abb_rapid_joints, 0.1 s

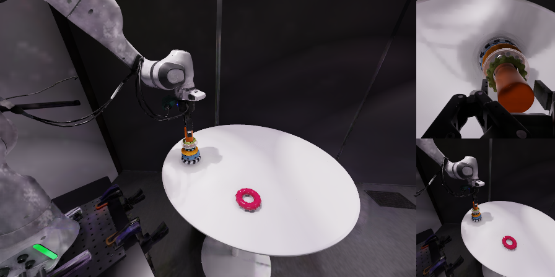R joints -8 10 12 -123 -3 134 37, 559 40 165, 0 0 -100, 49 87 0, 65. Camera 189 -506 490, 59 65 -48, 73 -68 -2
MoveAbsJ [-8.0,9.7,12.4,-123.5,-3.5,133.7,36.9], vmax, fine, tool0;
g_MoveTo 65.4;

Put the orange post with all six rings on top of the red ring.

MoveAbsJ [-8.1,10.1,12.3,-123.1,-3.4,133.6,36.8], vmax, fine, tool0;
g_MoveTo 66.5;
